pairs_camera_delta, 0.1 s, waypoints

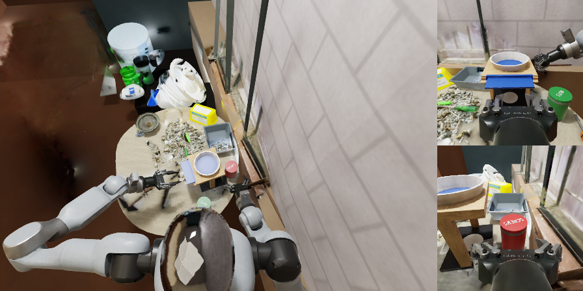R 82 165 1251, -19 -53 83, 98 -19 10, 93. L -204 160 1165, 85 -9 51, 34 84 -42, 51. Camera 1281, 1 -45 -89

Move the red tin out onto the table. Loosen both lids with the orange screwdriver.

R: position x=-1 y=+1 z=+1 rotation rx=+0.0 ry=+0.1 rz=+0.0 grip=+1 | L: position x=+0 y=+67 z=+0 rotation rx=-0.6 ry=-0.7 rz=+0.4 grip=-1
